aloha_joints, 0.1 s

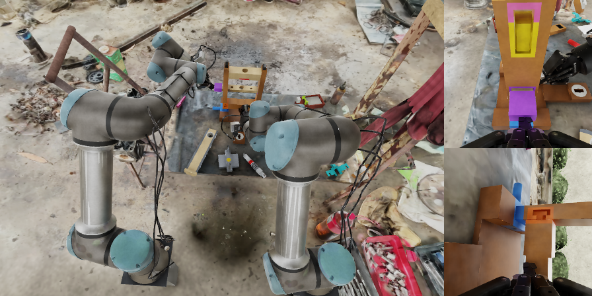R joints 100 -56 96 -18 86 -90, 706 -23 66, 90 23 -38, 37 7 93, 0. L joints 79 -52 72 -120 -129 256, 745 128 176, 1 -64 -77, -100 0 -2, 2. Camera -135 47 1015, 54 1 -84, 6 -100 2
[1.379, -0.904, 1.261, -2.103, -2.251, 4.469, 0.02, 1.748, -0.973, 1.680, -0.319, 1.506, -1.569, 0.01]

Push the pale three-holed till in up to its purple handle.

[1.376, -0.902, 1.260, -2.105, -2.250, 4.466, 0.02, 1.748, -0.973, 1.680, -0.319, 1.506, -1.569, 0.00]
